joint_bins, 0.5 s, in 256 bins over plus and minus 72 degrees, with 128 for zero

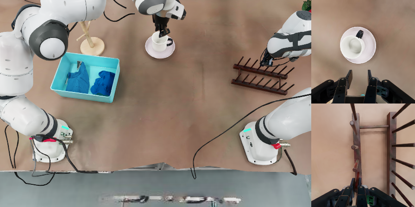R joints 38 -12 -50 -158 -17 149 108, 381 -583 102, 0 1 -100, -97 25 0, 9. L joints -36 34 -22 -80 23 111 -1, 480 -8 225, 13 8 -99, -86 -48 -15, 36. Camera -282 10 1094, 39 0 -92, 1 -100 1

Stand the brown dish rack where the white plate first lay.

128 130 128 128 130 130 126 0 128 128 128 128 128 128 128 105
